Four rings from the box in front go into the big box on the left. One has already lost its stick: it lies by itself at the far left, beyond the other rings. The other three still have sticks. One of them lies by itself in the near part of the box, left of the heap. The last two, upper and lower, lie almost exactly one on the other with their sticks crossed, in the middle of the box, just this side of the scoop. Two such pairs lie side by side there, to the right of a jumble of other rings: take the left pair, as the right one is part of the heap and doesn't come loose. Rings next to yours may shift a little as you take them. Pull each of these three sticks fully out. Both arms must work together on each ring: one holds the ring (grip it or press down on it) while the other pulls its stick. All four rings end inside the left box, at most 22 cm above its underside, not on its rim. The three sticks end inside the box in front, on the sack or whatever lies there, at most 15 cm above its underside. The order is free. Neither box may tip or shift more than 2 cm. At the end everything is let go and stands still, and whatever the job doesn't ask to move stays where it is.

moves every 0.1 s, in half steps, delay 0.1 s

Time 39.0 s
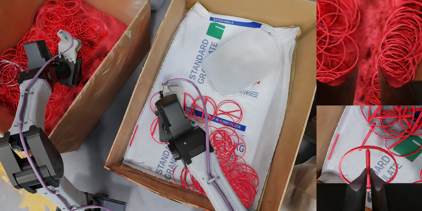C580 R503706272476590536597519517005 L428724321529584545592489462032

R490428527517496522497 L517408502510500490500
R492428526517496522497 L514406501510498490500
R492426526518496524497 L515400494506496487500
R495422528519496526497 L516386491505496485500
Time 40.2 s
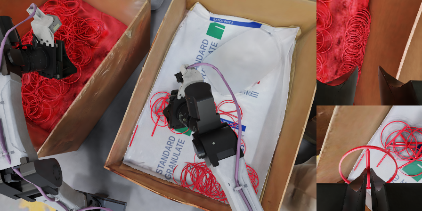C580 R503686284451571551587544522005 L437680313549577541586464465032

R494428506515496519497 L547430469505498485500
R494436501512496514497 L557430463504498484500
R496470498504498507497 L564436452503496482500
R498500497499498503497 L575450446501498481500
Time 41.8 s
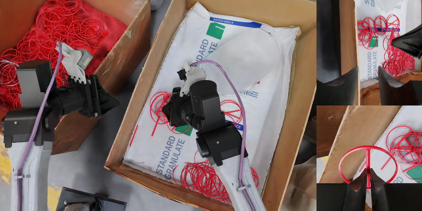C580 R502684285447568551585548523005 L473668285569559543572439469032

R502508499 L570518430487500482500
R502508499 L551514448488498486500
R502508499 L546520467488496491500
R501506497 L544526484493496495500
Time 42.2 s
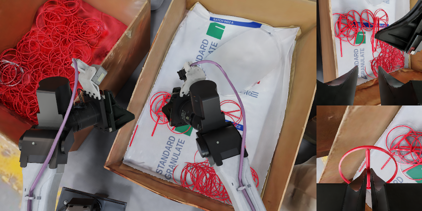C580 R502684285447568551585548523005 L481669278573555541568433469032

R501504497 L545532486492498498500
L529530486491494500500
L521526493492494502500
L518526495495494503500
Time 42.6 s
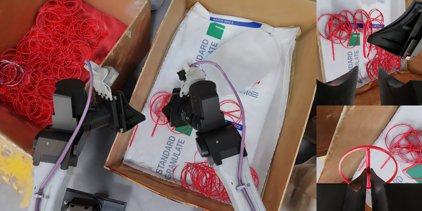C580 R502685284448569550585548523005 L487672278575554539566431470032

L517524497497496502500
L514528497495496503500
L514528497493496504500
L515532498493496504500
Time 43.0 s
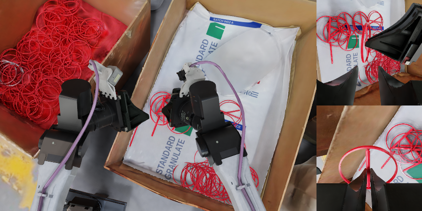C580 R502685284447569550584549523005 L490672279575553540566431470032

L513534499493496504500
L510532497493496504500
L506528494493496504500
L503526494493498504500
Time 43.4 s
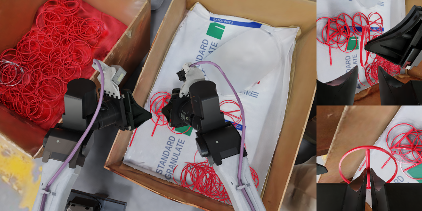C580 R502685284447569549584549523005 L491673280574553541566431470032

L502526492493498504500
L502524492495498503500
L502522492495498503500
L502522492495498503500
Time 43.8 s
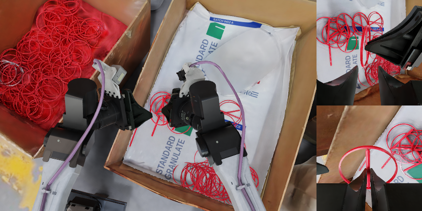C580 R502685284447569549584549523005 L491674280574554540566431471032

L502522492495498503500
L502522492495498503500
L502522492495498503500
L502522492495498503500
L502522492495498503500
L503516494
L501508497
hold
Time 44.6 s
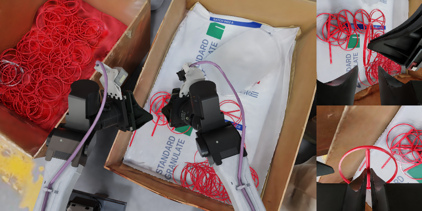C580 R502685284447569549584549523005 L492676279574555539567431473032

hold
hold
R490490499500494509497 L501502497498498501500
R479480496503486517497 L500502496496498500500
R477476492502484520497 L500502496
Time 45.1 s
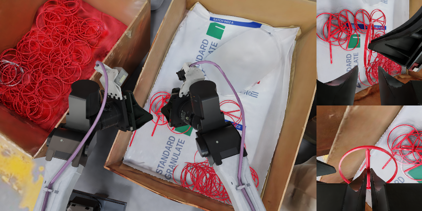C580 R501684284445567549583550525005 L492677279573556540567431473032

R477478488500482521497 L499502494495500499500
R484484488499488514497 L499502494495500499493
R491492492498492508497 L500502496496500500493
R494496494498496504497 L500500496
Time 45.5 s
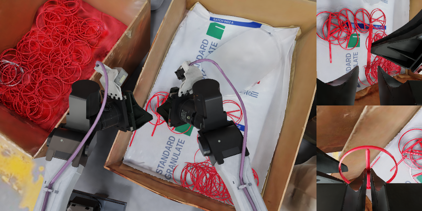C580 R498681283436561546576557531005 L492677279573556539567430475028

R498496497
hold
hold
L501500497499500498473
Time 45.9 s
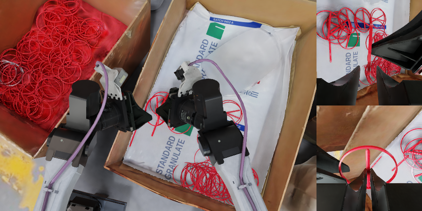C580 R498681283435561545576558531005 L492677278573557539567430475026

L500498500499500498473
L500498500499500498490
hold
hold
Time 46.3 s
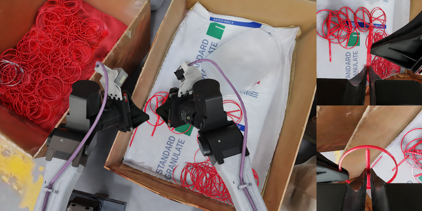C580 R498681283434561545575558531005 L492677278573557538567430476003

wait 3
R508488498
R518478495
R532462491
R543450487
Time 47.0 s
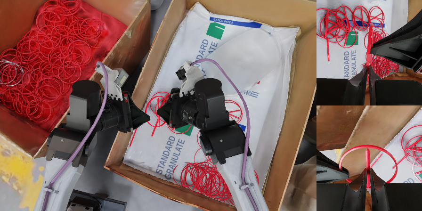C580 R500680282434562542575559529005 L492677277574556537566429475003

R544464480506502494497 L478488501
R531470478509500492497 L458472499
R517498469506502483497 L445456508
R512532468500504475497 L445434520512502498497
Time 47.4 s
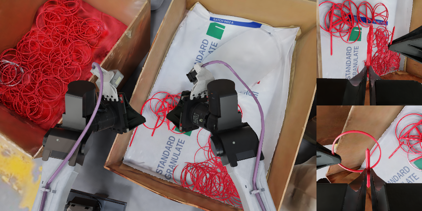C580 R506679279437566541577558526005 L488677277572560537568429481003

R509562467493508467497 L450434533512498493497
R501578462490508462497 L455442542508494491497
R497580463489510460497 L460448546503490489497
R497580467488512459497 L461448548500488488497
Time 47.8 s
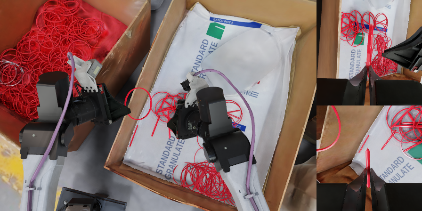C580 R506687273447576538585548521005 L478670283570558542568429485003

R496584468485516458497 L458450547499486487497
R495592471482516457497 L456452548497484486497
R494602469480518456497 L453456547497482486497
R493600472481518455497 L453460550497482486497
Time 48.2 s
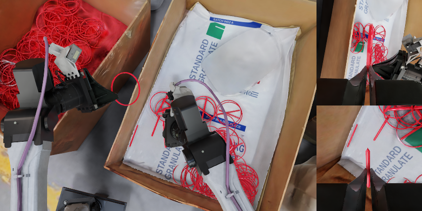C580 R503697267464587532593533516005 L470665291567556548567426493003

R491594473484518456497 L451466547495482487497
R490588474485518458497 L449470548494480485497
R489582481488518459497 L446474547492480486497
R487574489491518459497 L445476545493478488497
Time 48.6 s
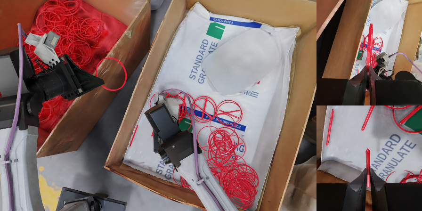C580 R500712259485597520599513508005 L461662300563555554563423505003

R488572502500514472497 L443480546493478488497
R490574510507510484497 L442484544493476488497
R499568514508506491497 L439488546493476488497
R510572501503504489497 L439492546493476488497
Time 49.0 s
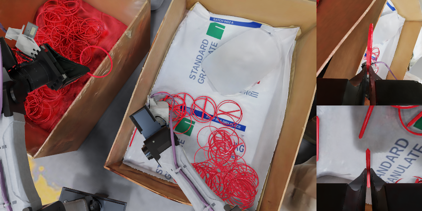C580 R497723260496598519600503502005 L450661308558555560557420518003

R513558495500502488497 L437494547494474490497
R512538493501502490497 L436498548493474492497
R509522495502502492517 L437506547493474492497
R507518496502502492517 L436514550492472493497
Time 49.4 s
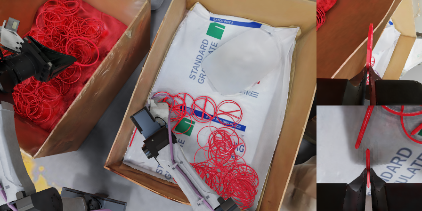C580 R498728260498598518600502502006 L442662315553555564551419527003

R509518495502502492514 L441528545492476493497
R509518495502502492500 L444536543493478495497
R507488500502500492500 L453544538495484496497
R507458505502500492500 L461552532496490498497
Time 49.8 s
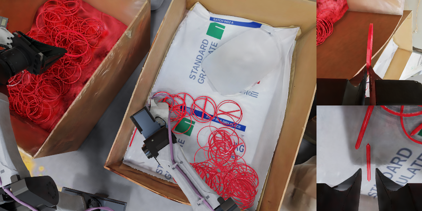C580 R498728259498598517600501501021 L433668322547556568545418536003

R502456512506500494500 L473544518496496498497
R498438533512500500500 L480554509494498497497
R507424533511500499500 L484558509
R507416537511500499500 L486560508
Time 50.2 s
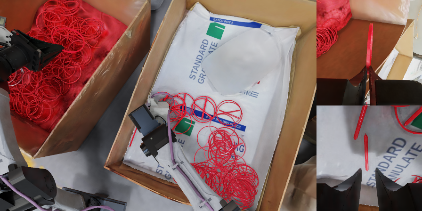C580 R499721259501599513600498501021 L429674327545555570544418536003

R525424552521502500500 L490572506495500499497
R543438559526506497500 L490582506
R563450561529510495500 L491588505495500499497
R571450568535510494500 L492592502494500497497
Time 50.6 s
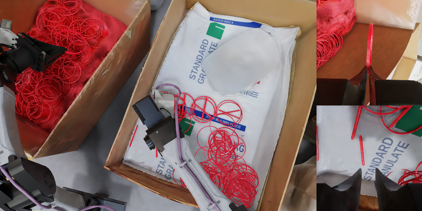C580 R502714264502599517600499498021 L428683329545555570545418536003

R575452570538510494500 L494592501494500497497
R582462559533510490500 L497592502494500497497
R584474551528510489505 L497592502494500497497
R585478548527512487505 L498592501494500497497
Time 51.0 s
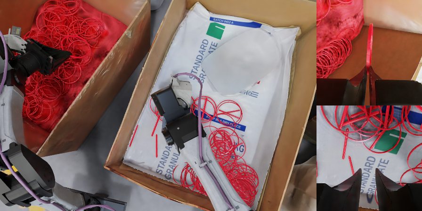C580 R512709276502594533600501491022 L428696330545555570545418536003

R585476548527512487500 L500592500494500497497
R584474551528512489500 L500590500492500498497
R584472551530512488500 L500590500492500498497
R585474548528512489500 L501590502495500499497
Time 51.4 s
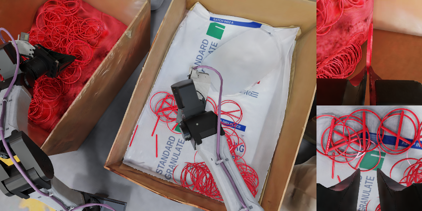C580 R524707285507590544599501484026 L427709332545555570544418536003

R584478546527512487500 L503592501495500499497
R580480544525512488500 L503592498492500498497
R559482526518508487500 L504568495492500498497
R545500514512506489500 L504558495494500497497
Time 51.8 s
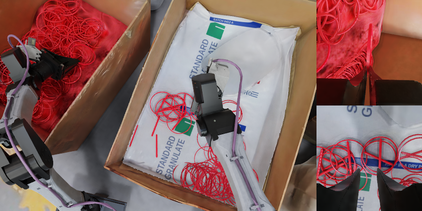C580 R535706294512583554597501477026 L426721333545556570545418537003

R534514511511504491500 L503550498
R532524507509504492500 L503552498
R529520502505504493500 L507546492492500498497
R522520499502502492500 L507534492492500498497
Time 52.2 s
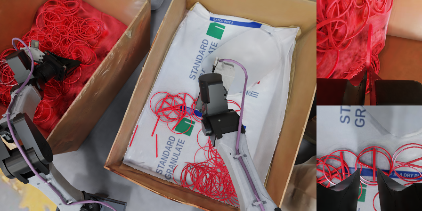C580 R539709297513581558597502476026 L426727334545556570545418536003

R515520498502502492500 L505520493
R513526495502502492500 L504516495
R512530493500502493500 L506516494
R512530493500502493500 L506516494
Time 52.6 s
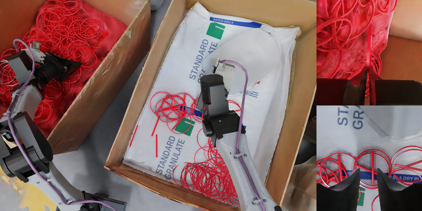C580 R540711298513580559597502476026 L426728333545556570544419537003

R513528495500502493500 L506516494
R513530495498502492500 L506516494
R512528493498502492500 L506516494
R512526493498502492500 L506516494
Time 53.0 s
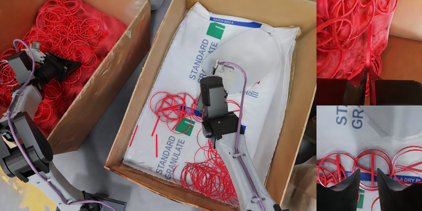C580 R540713298513579560597502476026 L426729333544556570544419538003

R512524493498502492500 L504514495
R512522493498504492500 L504508495
R511520496499504494500 L503504498
R511520496498504492500 L503502498
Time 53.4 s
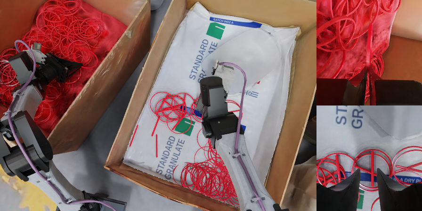C580 R540713298513579560597502476026 L426730333545557569544419539003

R513522495498502492500 L503502498
R513520495498502492500 L503502498
R511520496498502492500 L503502498
R511520496499504494500 L503502498
R511520496499504494500 L503502498
R511520496499504494500 L503502498
R512520493498502492500 L503502498
R512520493498502492500
R510518494496502493500
R510514497499502494500
R510514497499502494500
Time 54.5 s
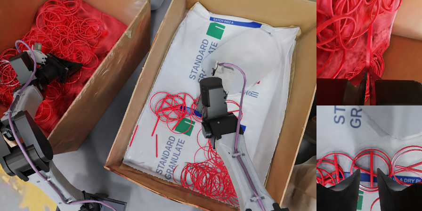C580 R540715297514579559597501476026 L426731333545557569544419539003

R510512497499502494500
R509512495499502494500
R510512497
R509512495
R509512495
R509512495
R509512495
R507512496
R505510497
R504506500
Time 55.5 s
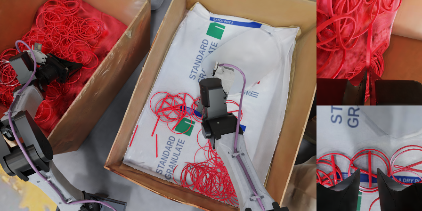C580 R541715297515579559597500475026 L426731333545557569544419539003

R502506499
R502506499
R496536498 L500500500500500500530
R493566495496498498500 L500500500502500499530
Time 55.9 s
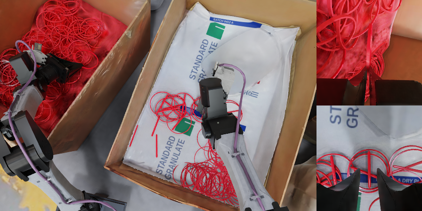C580 R541715297516579560597500475026 L426731333545557569544419539007

R496566489492498498500 L500500500500500500521
R497572483491498496500
R494566490 L499498503
R492548493 L490482490
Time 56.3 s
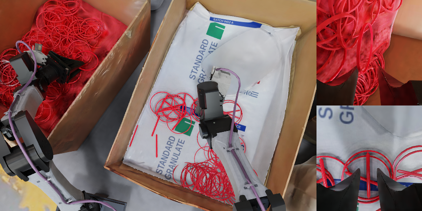C580 R541726297516579559597499475026 L427731332545557568544419539032

R493532492499498498500 L481466474
R491510500 L477438465505504501500
R491508496 L474400467514506504500
R493508495 L470390487523506508500
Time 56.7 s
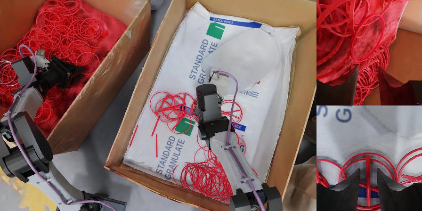C580 R541730297516579559597499475026 L428732326547562563542421546032

R493508495499498498475 L484380496526510508500
R493508495499498498475 L500384491522516506500
R492508493497498499490 L503386494522516506500
R492508493 L501368502528518509500
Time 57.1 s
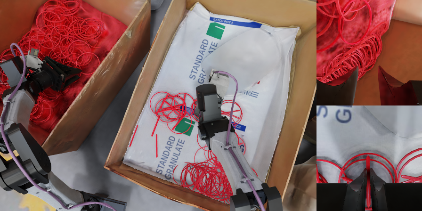C580 R541730297517579559597499475005 L428721321550561561544421543032

R492508493 L501354506532520512500
R492508493 L502356508532520512500
R492508493 L504356507534520511500
R492508493 L508358502532520512500
